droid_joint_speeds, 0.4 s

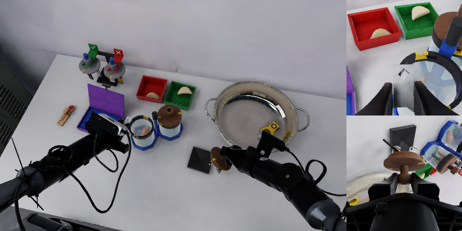R joints 21 80 -37 57 19 -14, 298 -114 114, 47 49 -74, 2 83 56, 26. L joints -6 74 -19 37 -25 -32, 313 200 131, 78 -35 -52, -37 -93 5, 17. Camera 22 -10 796, 47 10 -88, 20 -98 0

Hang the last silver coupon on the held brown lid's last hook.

[0.00, 0.00, 0.00, 0.00, 0.00, 0.00, 1.00, -1.06, 0.34, 0.03, -0.87, -0.48, 0.73, 0.90]
